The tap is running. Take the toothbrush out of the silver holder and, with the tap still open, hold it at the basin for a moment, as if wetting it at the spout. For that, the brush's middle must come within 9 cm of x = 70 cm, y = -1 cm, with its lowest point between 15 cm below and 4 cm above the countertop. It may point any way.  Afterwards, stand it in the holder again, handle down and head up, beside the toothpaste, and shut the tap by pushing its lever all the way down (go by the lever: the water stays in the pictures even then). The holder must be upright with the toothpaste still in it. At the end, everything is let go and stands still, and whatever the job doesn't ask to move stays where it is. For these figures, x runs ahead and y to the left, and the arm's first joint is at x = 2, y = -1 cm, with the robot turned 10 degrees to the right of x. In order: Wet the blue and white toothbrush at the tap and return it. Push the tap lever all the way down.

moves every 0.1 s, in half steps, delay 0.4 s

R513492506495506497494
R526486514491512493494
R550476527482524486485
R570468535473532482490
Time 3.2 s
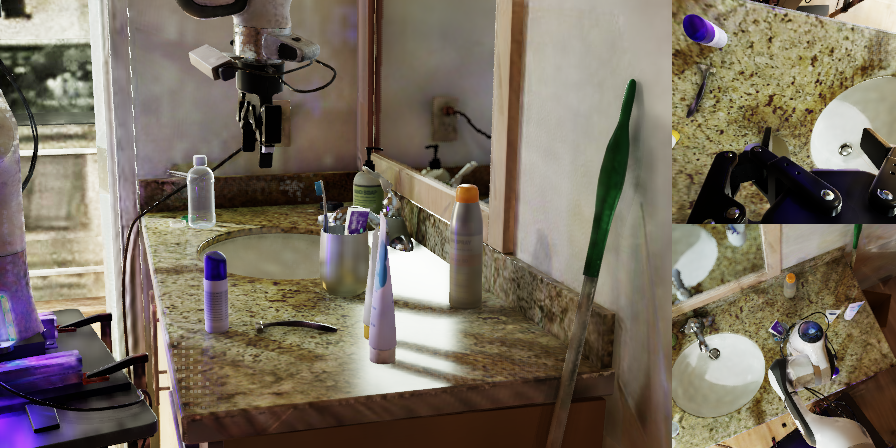C513 R466555606492599513462485591089e357455581

R584468541469536478481
R586474538469536480490
R573482528478528485491
R568492521480526487491
R562496513482524488491
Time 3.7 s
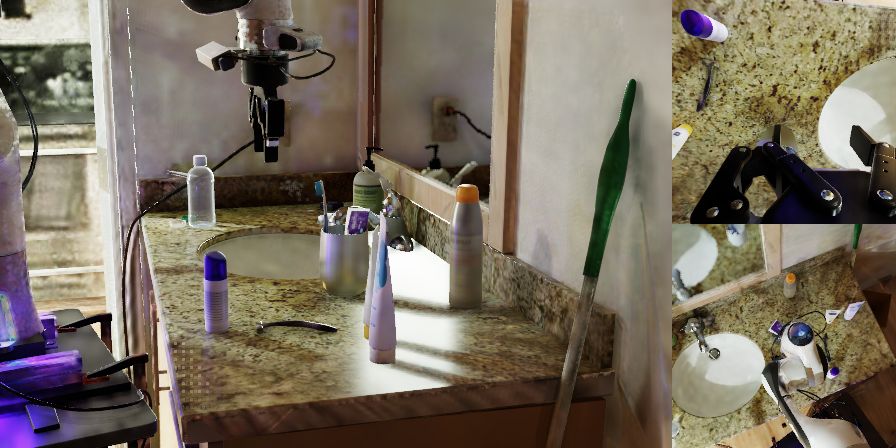C513 R471552610499600506472494596072e358455583

R558496512482522488492
R550496513484518490500
R544496510489516491500
R540496509491514491495
R537496505491512493494
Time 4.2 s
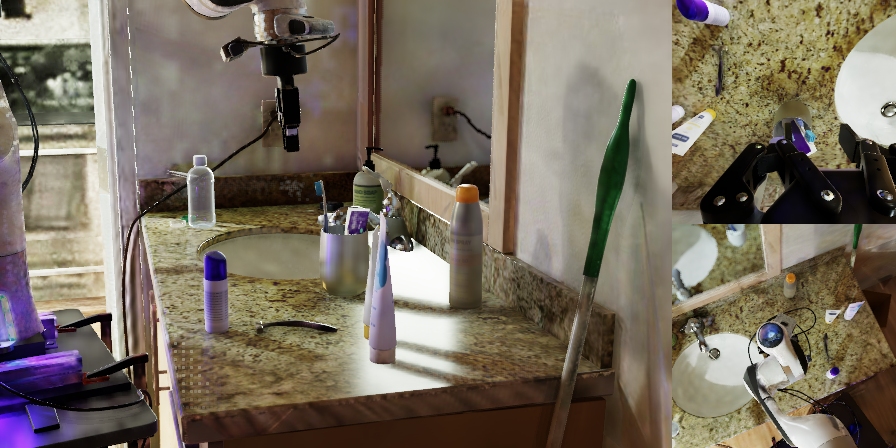C513 R481550616508599492488509599053e364455587

R535498505491510493495
R533498507491510493500
R531498508491510493500
R527498506493508493500
R523496503495506495500
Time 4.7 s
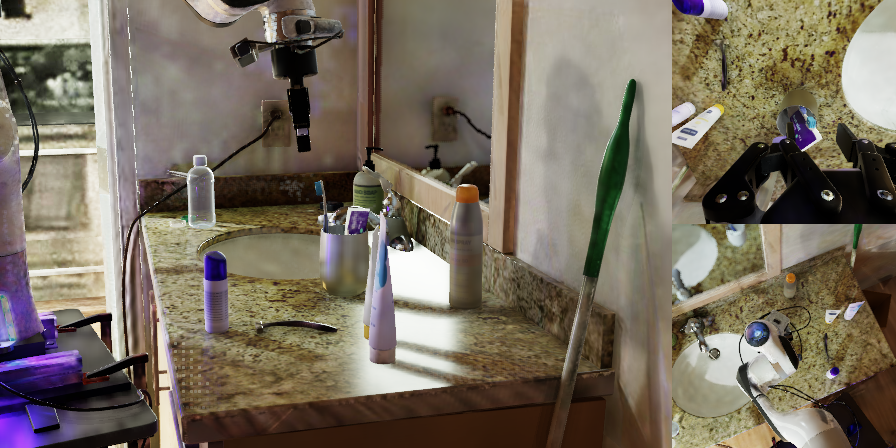C513 R486551618511598486497515599048e368455590

R520494499495504497500
R518492497
R516492498
R514492498
R512494500
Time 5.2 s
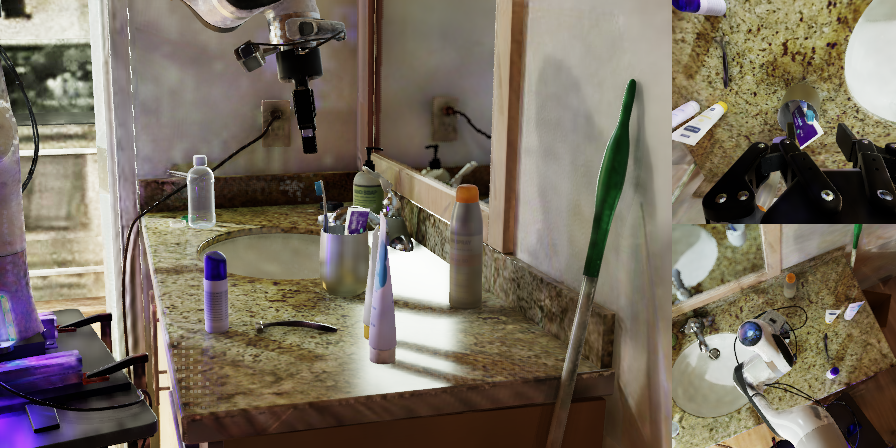C513 R488551619512598482501518598048e371455592

R506496501
R502498500
hold
R495500497
R495500497
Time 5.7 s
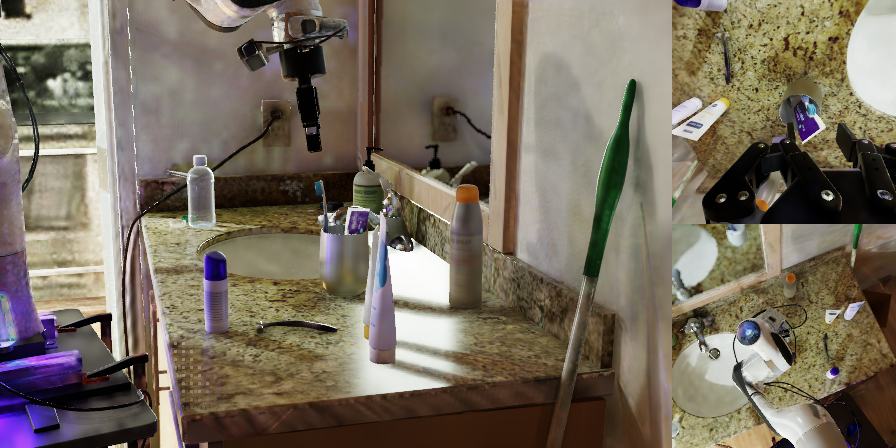C513 R490551619513597481502519598048e372455592

R496500499
R496500499
R496500499
R496498499
hold
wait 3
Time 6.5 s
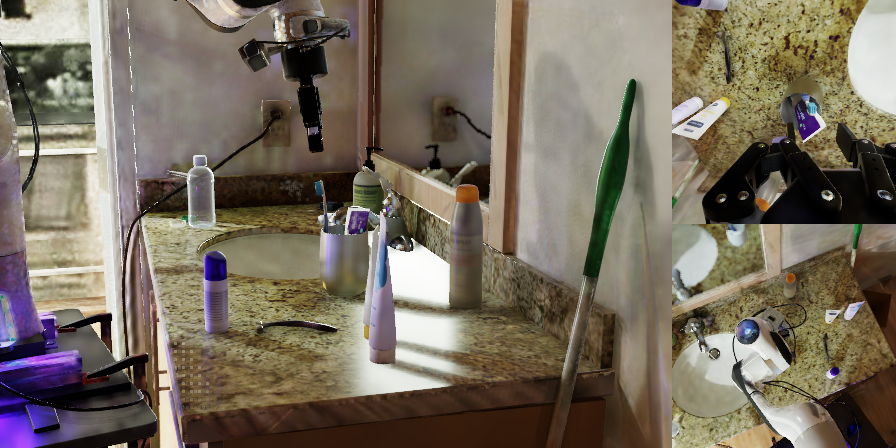C513 R490551619513597480502520598048e373455592

R500518500
R502538498500502500500
R505562495500502500491
R507576495502504500491
R512570496502504498493
R511564494
R513554494
R511546494503500495500
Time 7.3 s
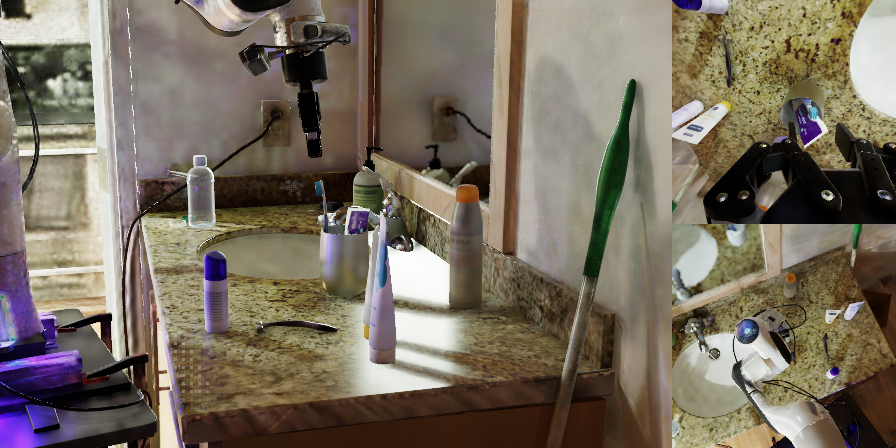C513 R490554618511597479503521598042e374456593

R509538495503500495500
R507534495503500494500
R507532495503500494500
R507532493503500494500
R507532493505500495500
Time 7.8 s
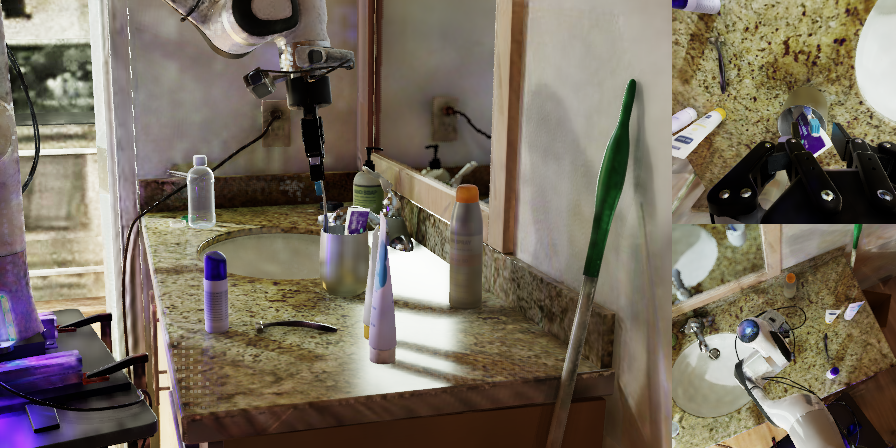C513 R491563618510597478504521598039e379457595

R507532493505500495500
R507528495503500495500
R506522497503498495500
R506516499503498495500
R506514499503498494500
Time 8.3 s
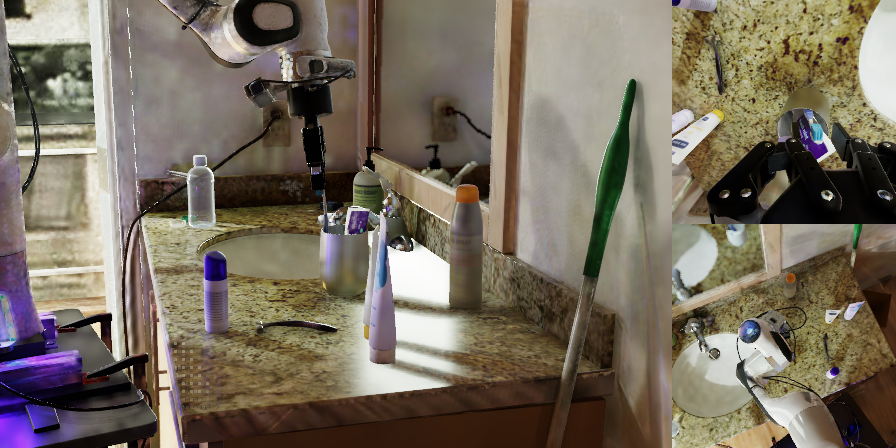C513 R491567617510597478504521598039e380457595

R504512499503498494500
R504512499503500494500
R502510498
R500506498
hold
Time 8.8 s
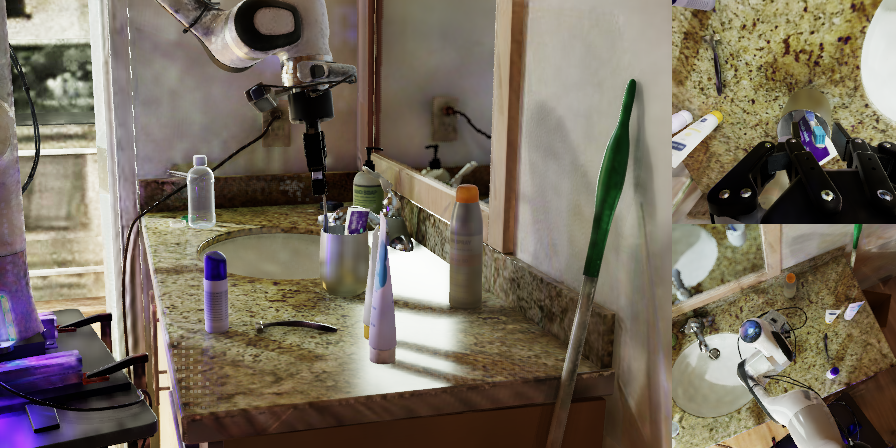C513 R492569616510597478504521598039e381457595

hold
R498496502
R498496502
R498496502
R498496500
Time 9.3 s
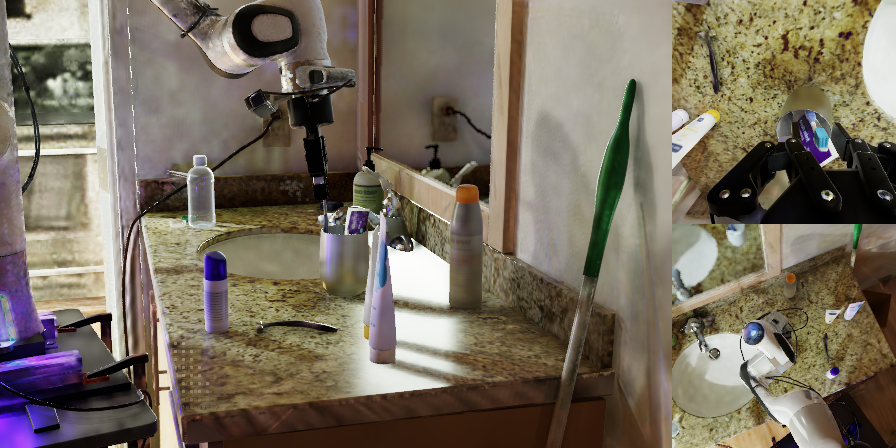C513 R492570616512597480505520598039e381457595

R498496500
R498496498
hold
hold
hold
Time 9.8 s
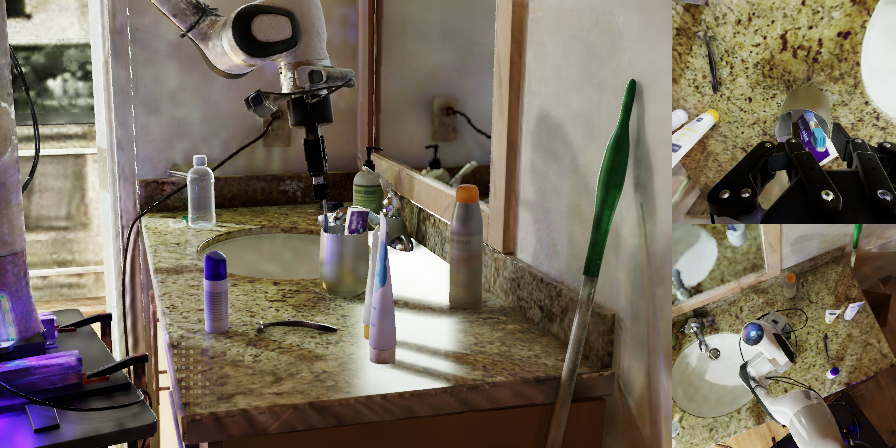C513 R492570616513597480505520598039e381457595

hold
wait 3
R500500500500500502461
R500500500500500502461
R500500500500500502464
R500500500500500502474
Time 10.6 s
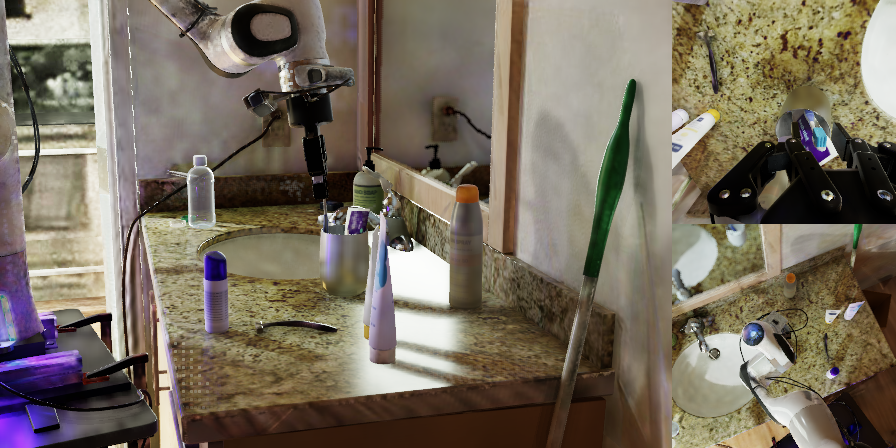C513 R492570616513597480505520598039e381457595

R500500500500500502483
R500500500500498502489
R500500500500498502489
R500500500500498502489
hold
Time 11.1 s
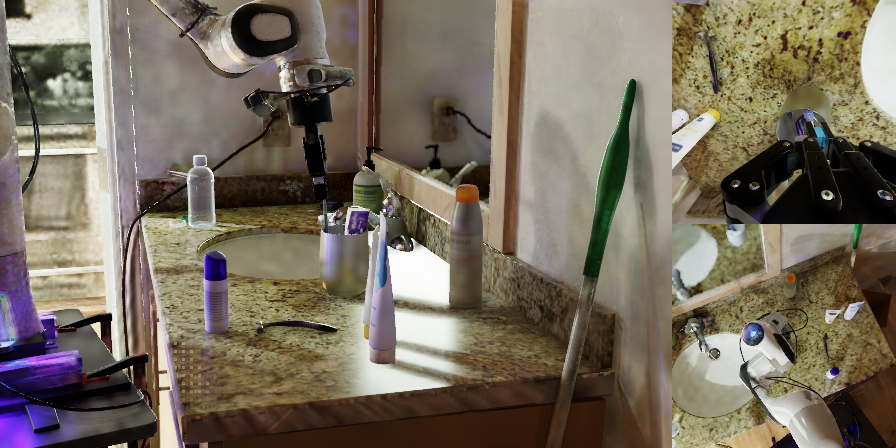C513 R492570616513597480505520598011e381457595

hold
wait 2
R501480504
R501460508
R502428516
R503402522
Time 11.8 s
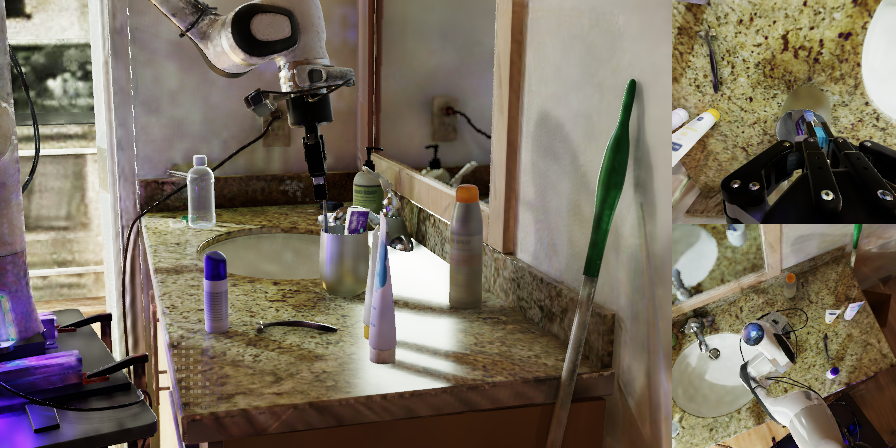C513 R492570616513597480504520598011e380457595

R503374522
R501358522
R501346518
R500344516
R499366549506500501490
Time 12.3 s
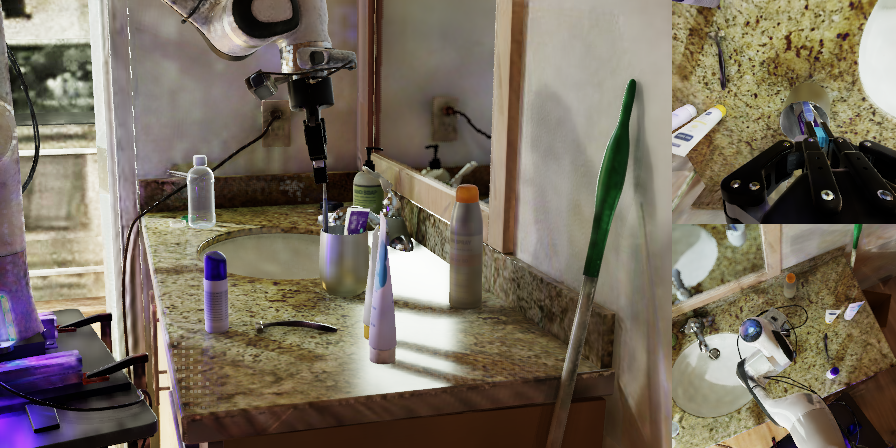C513 R492561617511597479504521598011e378457594

R498390583508500503490
R497436607511500505490
R500472615511502505490
R506496612509504507490
R514508583507506505490
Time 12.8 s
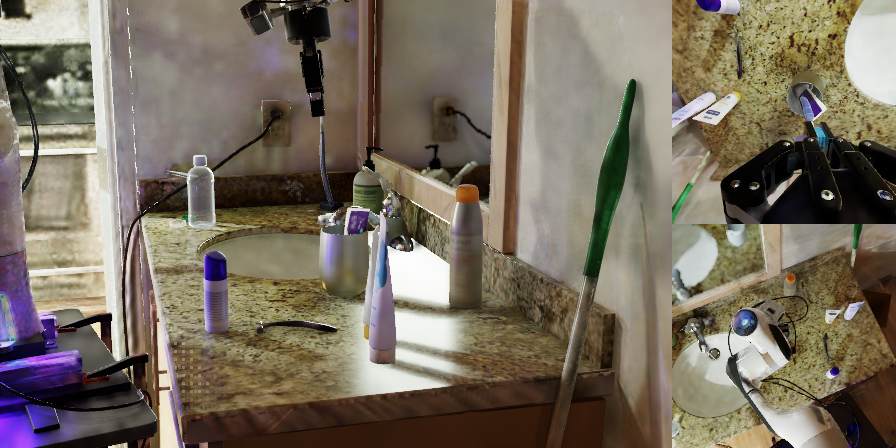C513 R491533620511597481504519598011e371455592

R516510583507506505490
R514510587509506505490
R510508600509508505490
R512506583506508503490
R510514585506508503490
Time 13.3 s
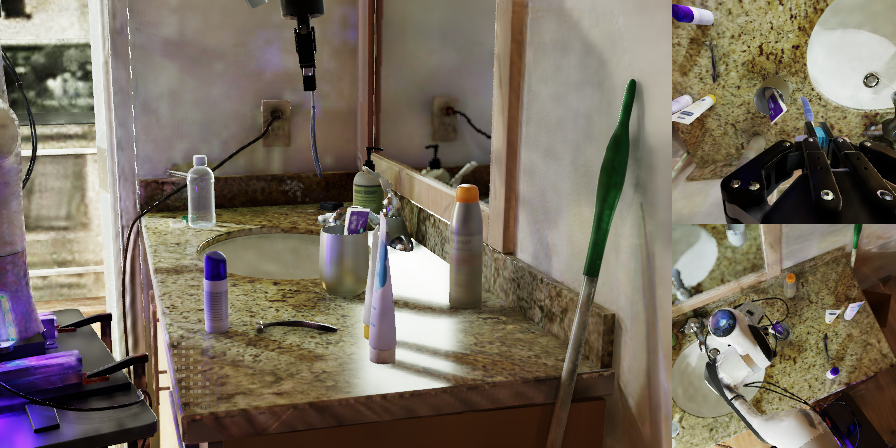C513 R487526638508599487501513599011e373456595

R510522587506508503490
R508530598509508505490
R511526579506506503490
R513538577506506503490
R515548577506508501490
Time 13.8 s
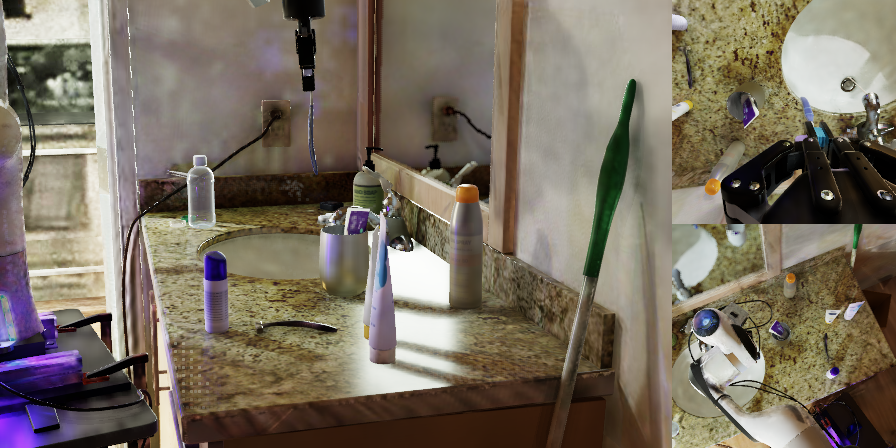C513 R486527652505600492500508600011e378457599

R514558585508508501490
R518550572508508499490
R520560570508508499490
R522568568508508497490
R520580570508508497490
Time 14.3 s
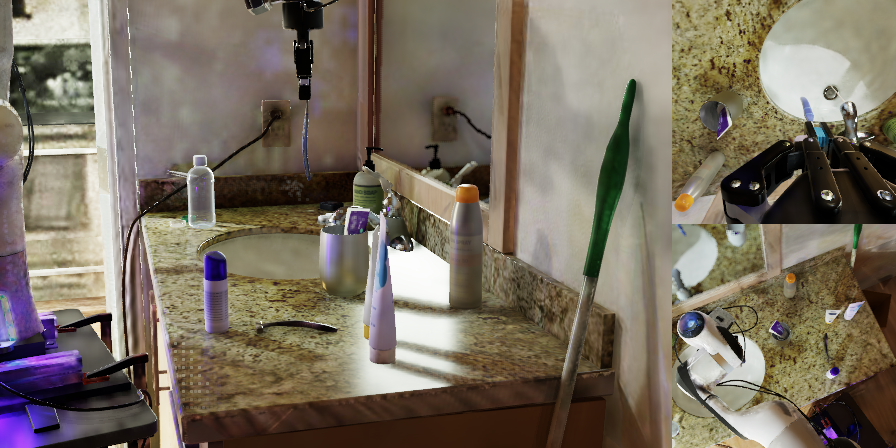C513 R484533664501600495500505600011e383459603

R519568560506508497490
R516576554506508497490
R515582550505508495490
R513592553507508495490
R512578543505508495490
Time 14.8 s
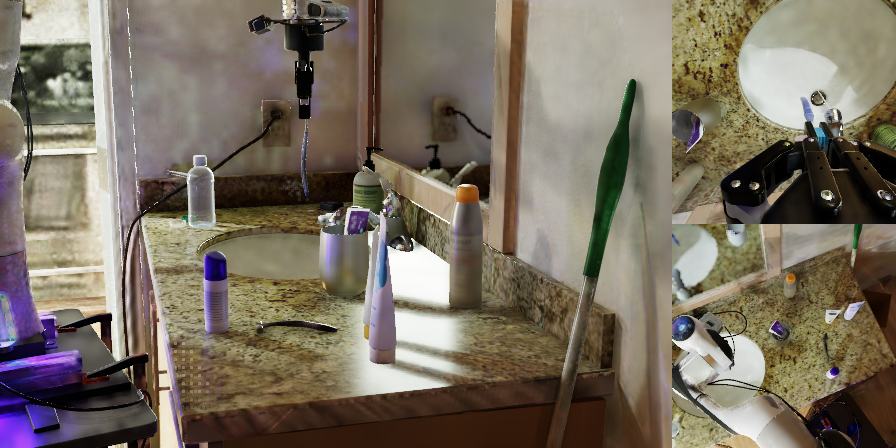C513 R483543674499600497500503600011e387461607

R510582539505508495490
R509578535505508495490
R508578531505506495490
R508572529505506495490
R508562527503506495490
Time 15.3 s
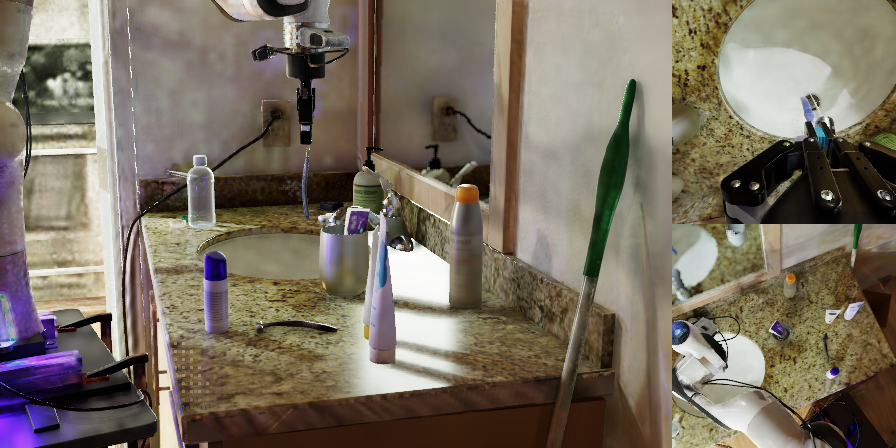C513 R484556681498600498500502600011e392464611

R509552523503508495490
R509544523503508494490
R511538519505508493490
R510536517505506493490
R510534515503506494490
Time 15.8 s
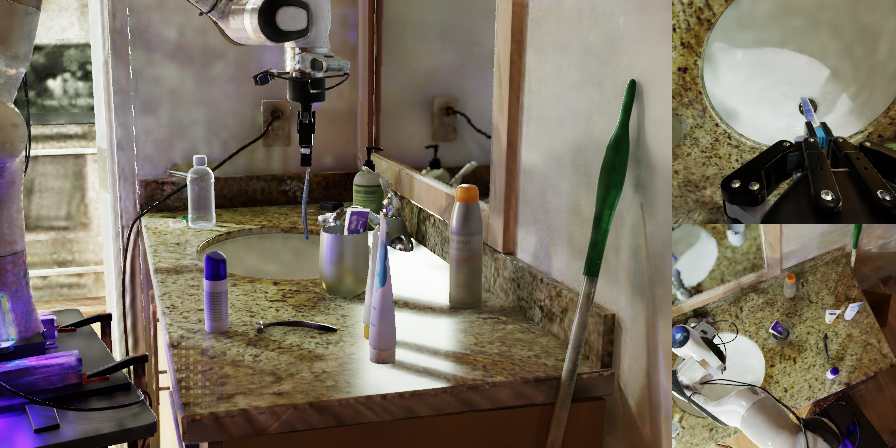C513 R483567684497600498500502600011e395466614

R508534517503506494490
R508534517503506494490
R508530515503506494490
R510524513503506494490
R510520511503506494490
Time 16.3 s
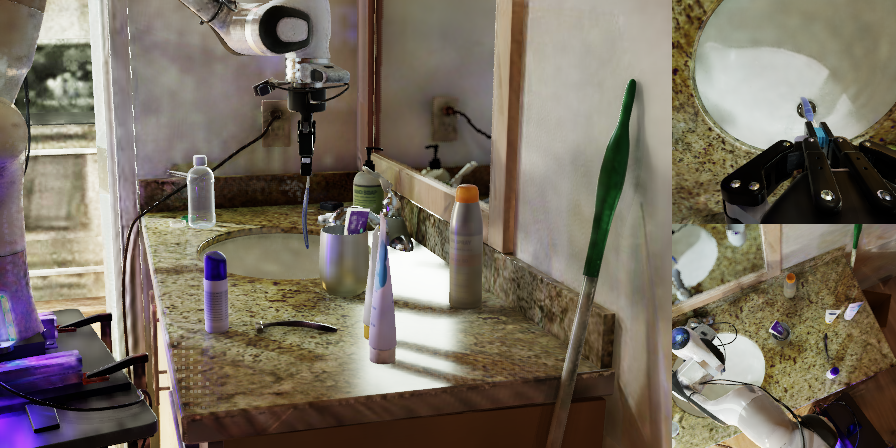C513 R483572686497600498500502600011e397467615

R512516510503506494490
R512514510503506494490
R512514510503506494490
R509514509501506496490
R505510503
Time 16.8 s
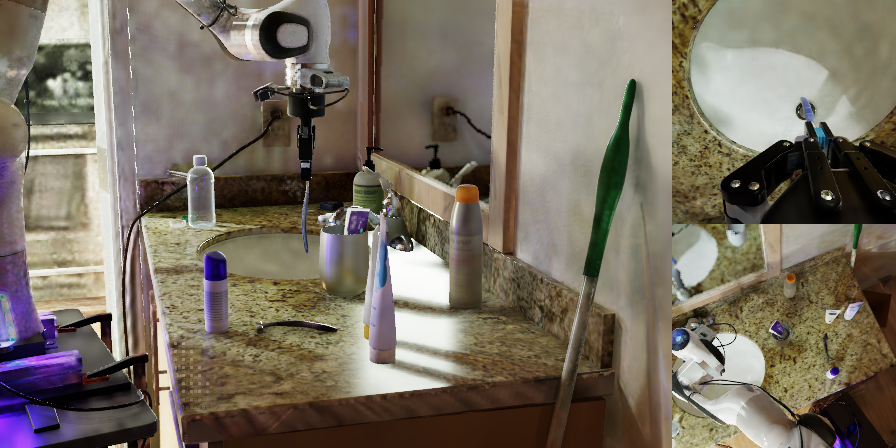C513 R483574686497600499500501600011e397468616

R504506499
R504500497
R504498497
R502496498
R502496498
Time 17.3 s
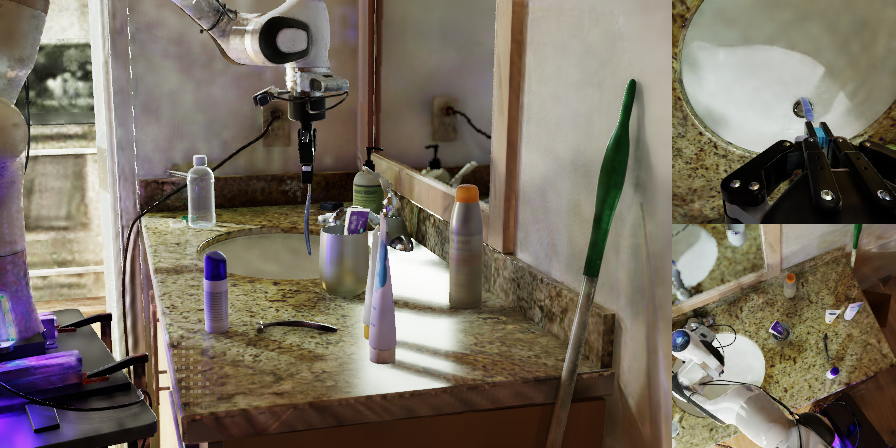C513 R484576688499600500503500600011e398468616

hold
hold
hold
hold
R501470492
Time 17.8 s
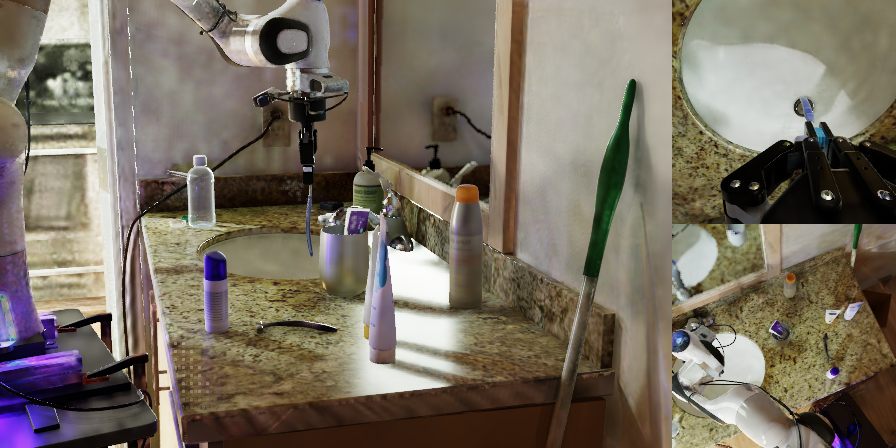C513 R485576688500600500503500600011e398468616

R502442486
R502398471
R498362460
R496342444
R495336434
R495344420498496502490
R496356412
R497374395498496502490
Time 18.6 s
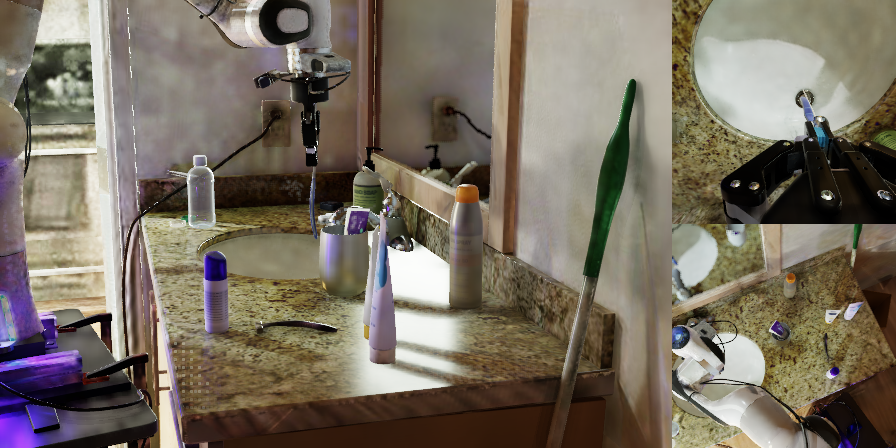C513 R487563685502600500505500600011e395466613

R498388385496496501490
R498416387496494501490
R497440391496494501490
R496458398494494501490
R491478421496494503490
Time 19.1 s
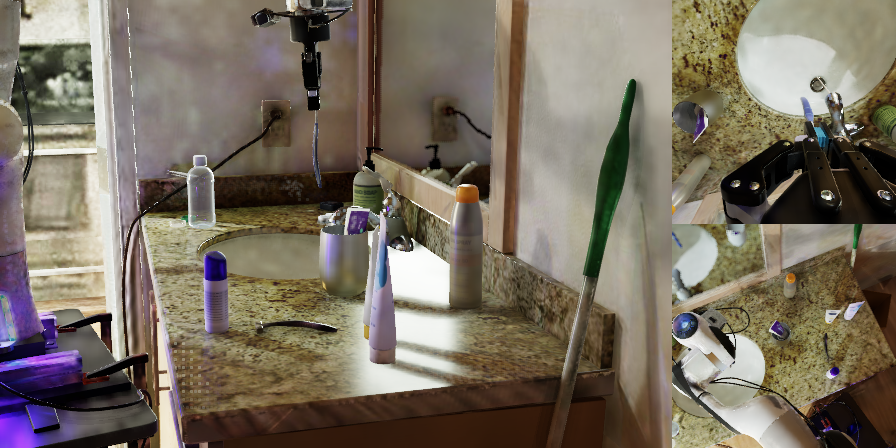C513 R488536670504600499505501600011e386460605

R491488421496494503490
R490492415496494501490
R490492402494494501490
R488494417496496501490
R488494417496496501490
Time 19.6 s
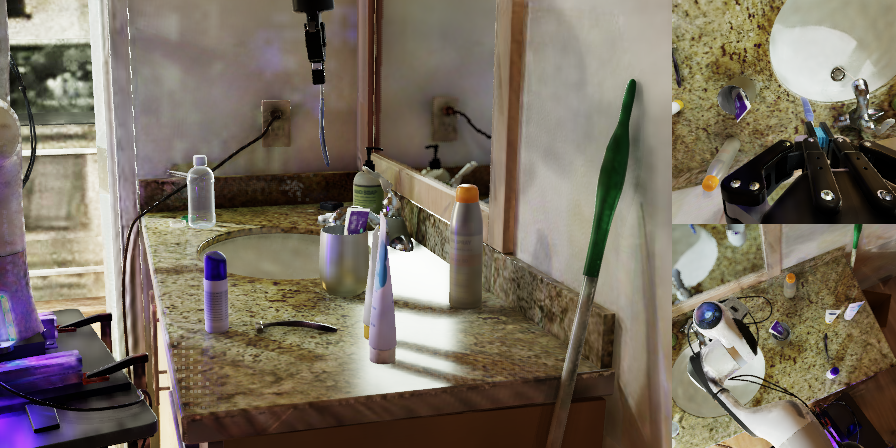C513 R491524652507600497506503600011e380457599

R490496413496494499490
R493498404496494499490
R493500420498494498490
R496516426500494498490
R497528434499494496490
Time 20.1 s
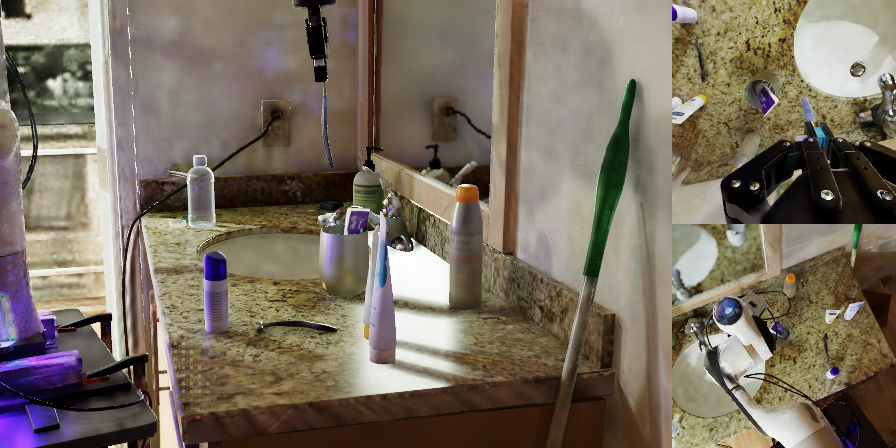C513 R492522637508599494506506600011e376456595

R497536438499494496490
R498536444499494496490
R496526458502494498490
R494526475502494498490
R492526489502494498490
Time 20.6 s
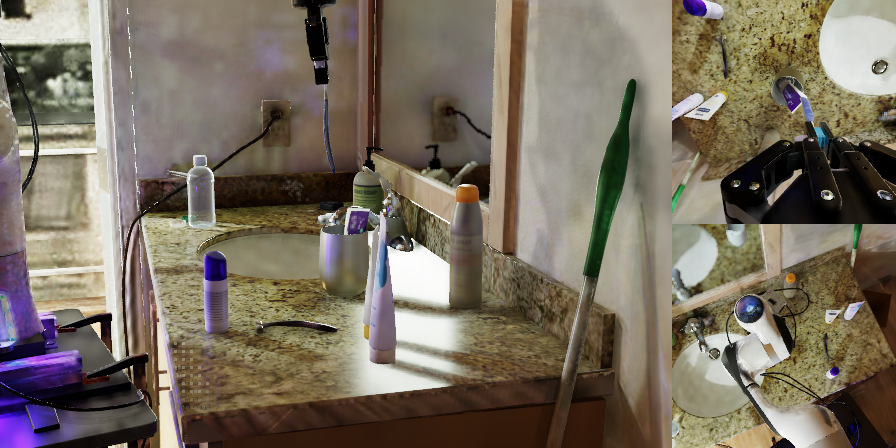C513 R493523622510599491506509599011e372455592

R493528495502494498490
R494528497502494500490
R494524497502494500490
R494522497502494500490
R495522497
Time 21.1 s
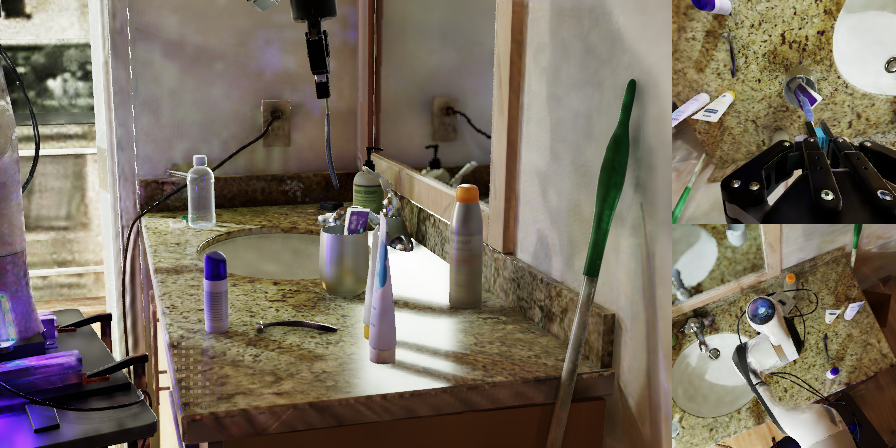C513 R493528616511599490506509599011e371455590

R495520497
R497514496
R497508496
R497504496
R497504496
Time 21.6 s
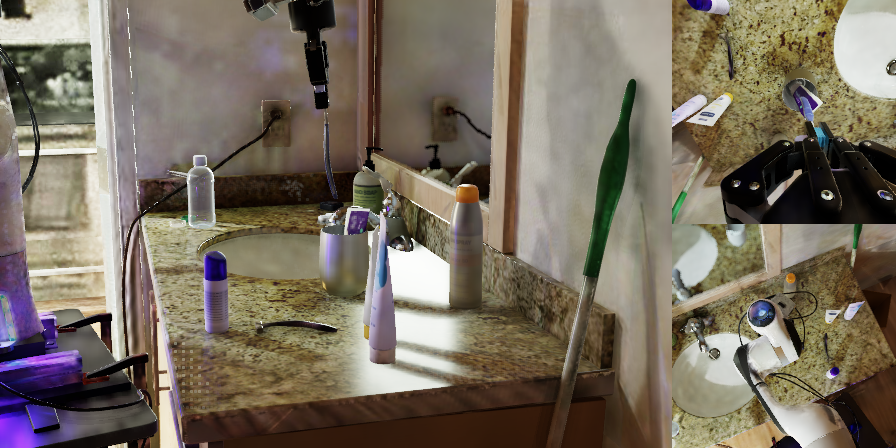C513 R493532616510599490506509599011e371455590

R497504496
R497504496
hold
R496500503
R497498505
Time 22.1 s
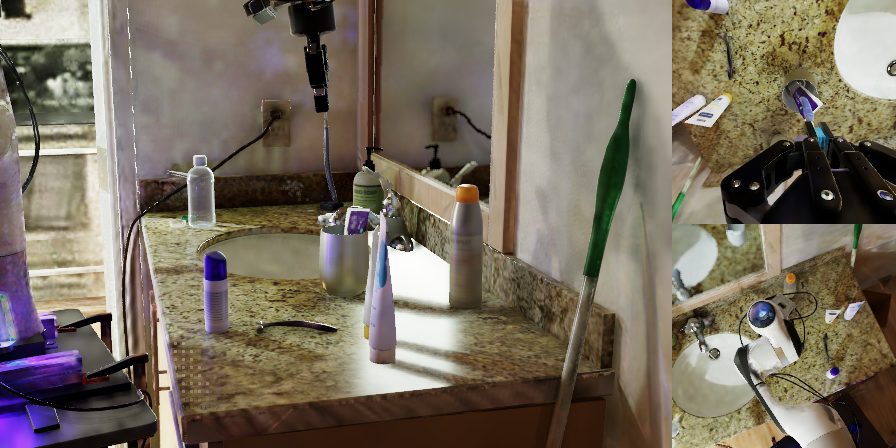C513 R493533616511599490505509599011e371455590

R499498506
R499500504
hold
hold
hold
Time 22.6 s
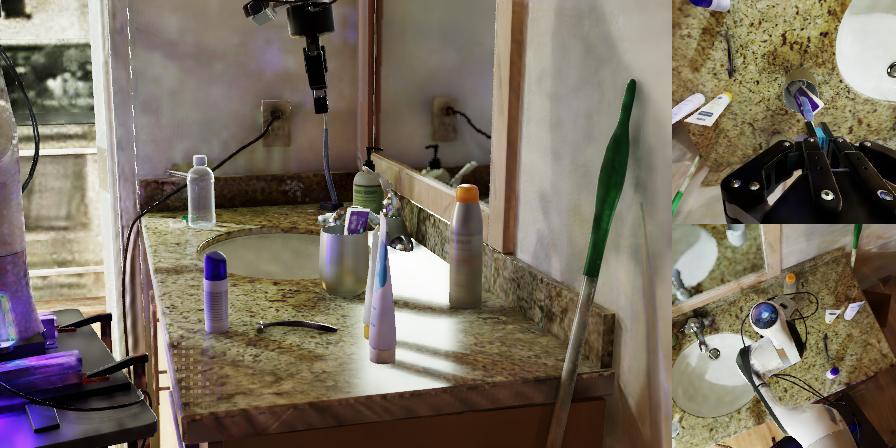C513 R493534615511599491503509600011e370455590

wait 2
R500522500
R500546500
R500574498
R500592498
R502576500
R504578499
R506582499
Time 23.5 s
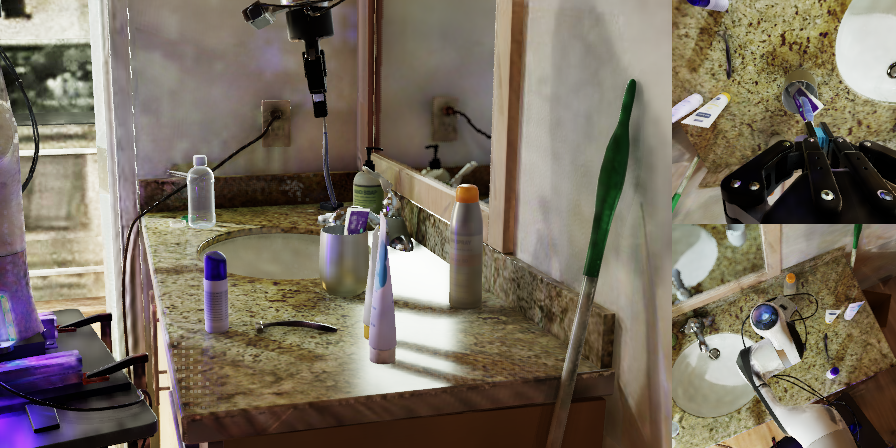C513 R492536615511599491503508600011e370455590

R506570499
R506572497
R506566497
R508558497
R507552495
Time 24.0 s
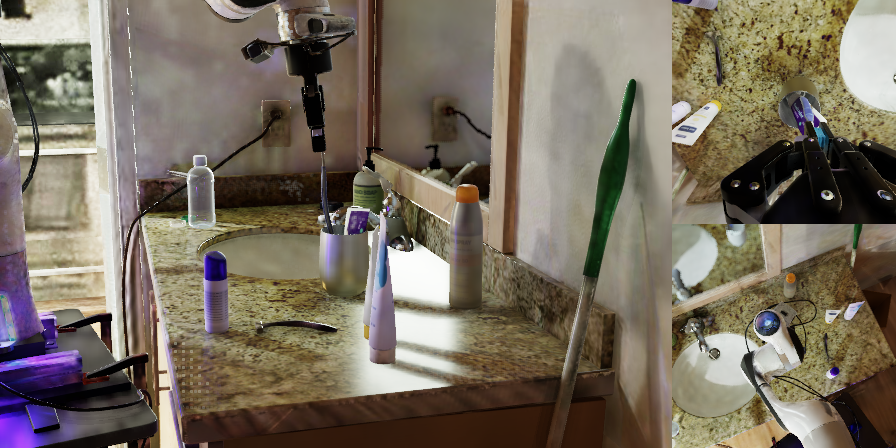C513 R491551615511599492502508600011e372455590

R507544495
R505538493
R505528493
R505524493
R507522493
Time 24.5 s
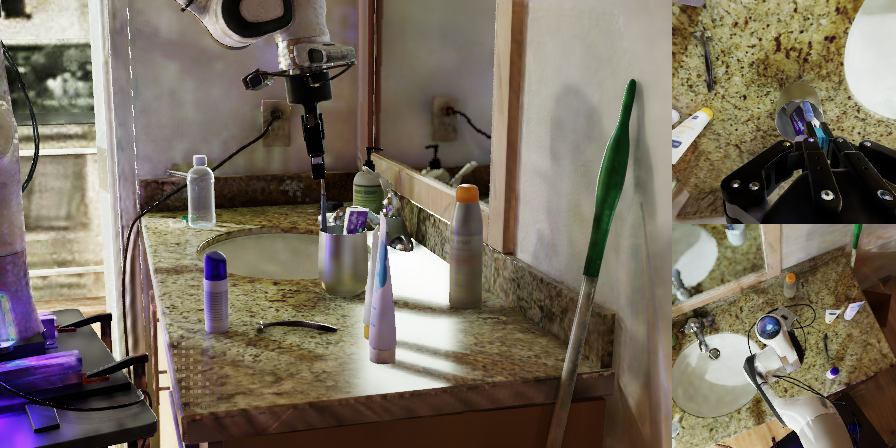C513 R491562615511599492502507600011e375456592

R507524493
R507526493
R507526493
R507520493
R507514493
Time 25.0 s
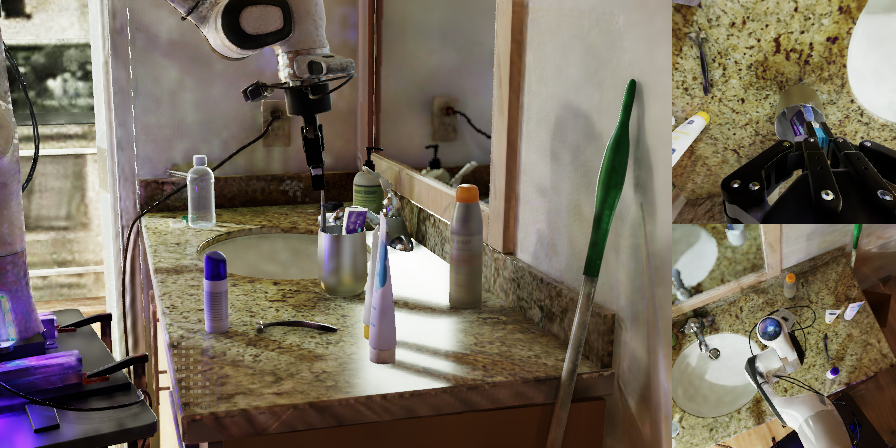C513 R491566615511599493502507600011e377456592

R507510493
R507508495
R507506495
R505504495
R506502497
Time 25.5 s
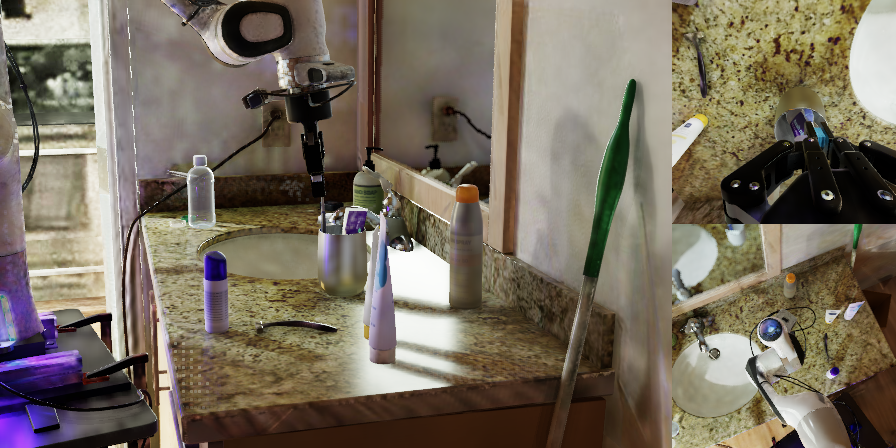C513 R491568615511599493502507600011e378456592

R506500499
R504500501
R504500501
R504500501
hold
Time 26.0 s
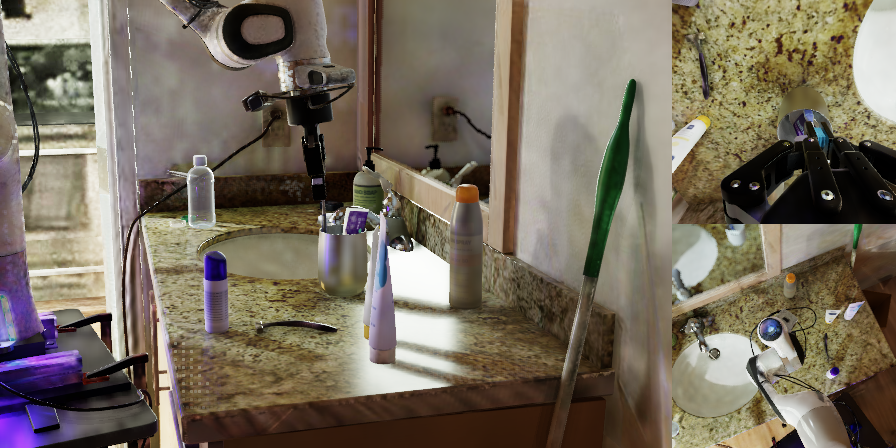C513 R492569614511599492504508600011e379457593

hold
hold
hold
hold
hold
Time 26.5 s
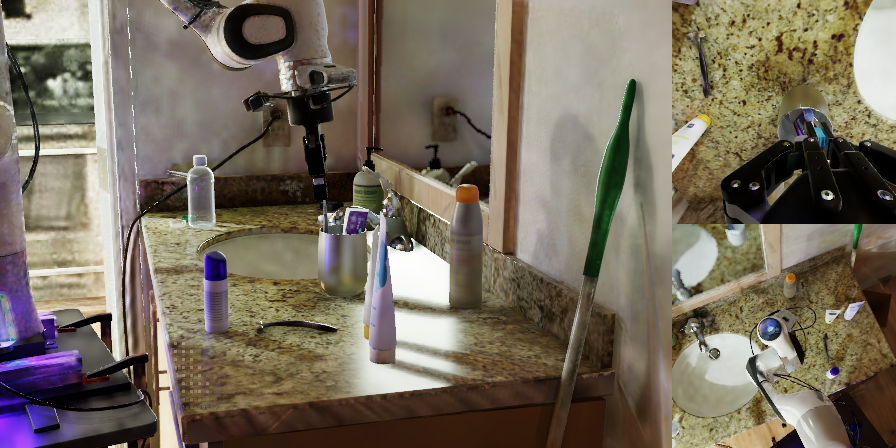C513 R492569614511599491504508600011e379457593

R498500500500500500522
R498500500500500500522
R498500500500500500522
R498498500500500500513
hold
R498496500
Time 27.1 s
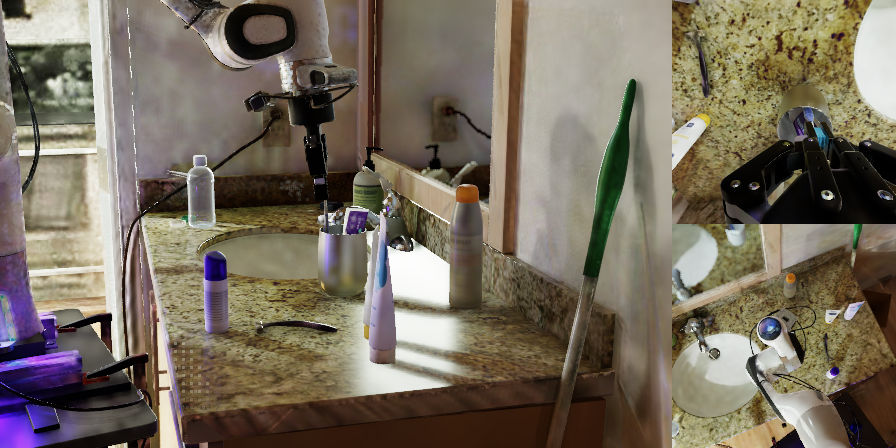C513 R492570614511599491504508600016e379457593

R498496500
R498496500
R498496500
R498496500
R498496500
hold
R494470503
R491442505
R486400516
R482368527500498500500
R487386552502494498490
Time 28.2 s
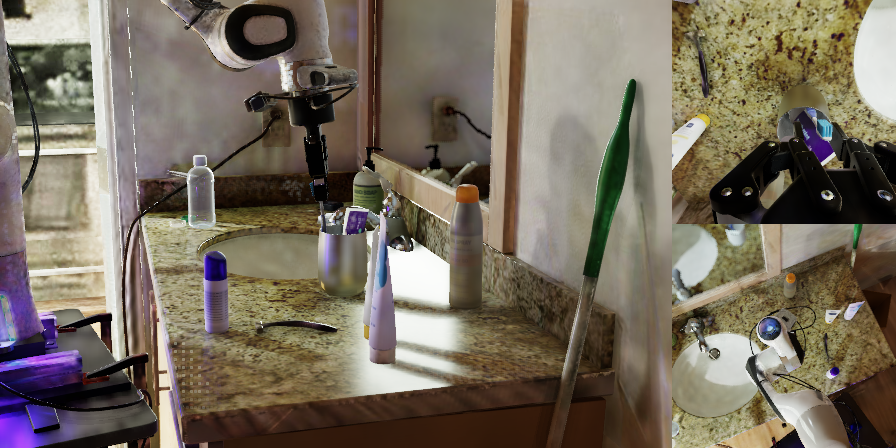C513 R493569614511599491503508600034e379457593

R494420574503492495490
R500458589505490495493
R500488573504492499500
R507502576504492499492
R515508581504492499492
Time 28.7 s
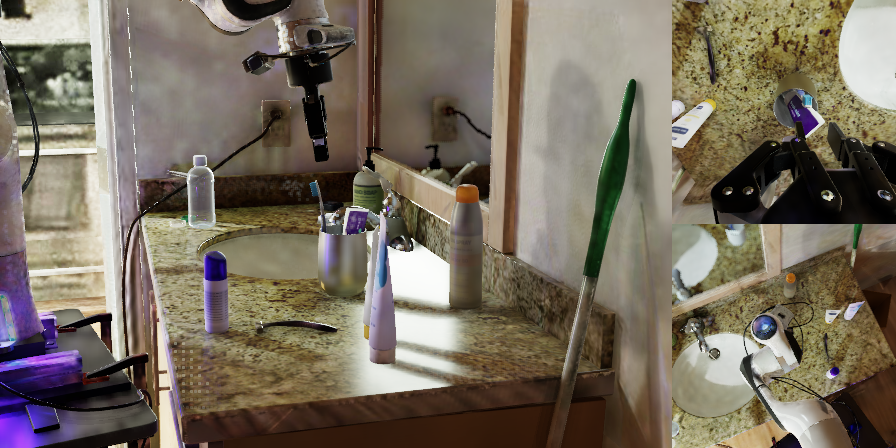C513 R493552619515599492502508600027e373455591

R526510595506490497492
R526512583506492497500
R531514589507492495492
R535516590507492495492
R536516600507490493494
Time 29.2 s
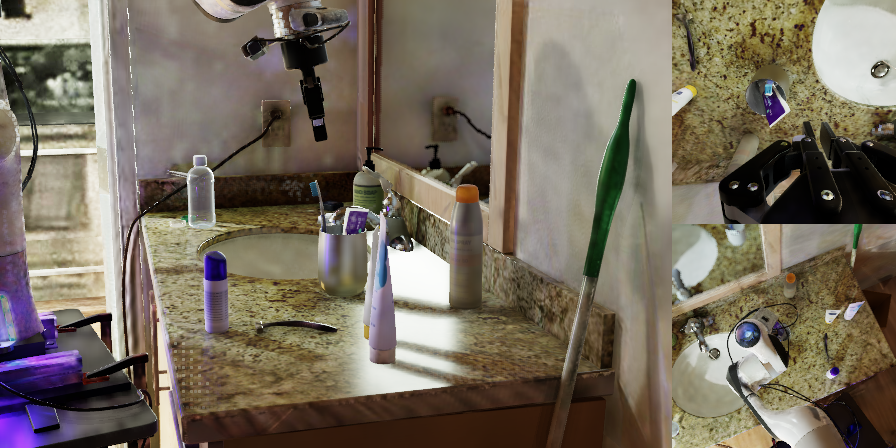C513 R492547632519598494496507600015e372455592

R532516586505492495500
R535520588505492495494
R539520589505492495494
R544522597505492495495
R538522582503492495500
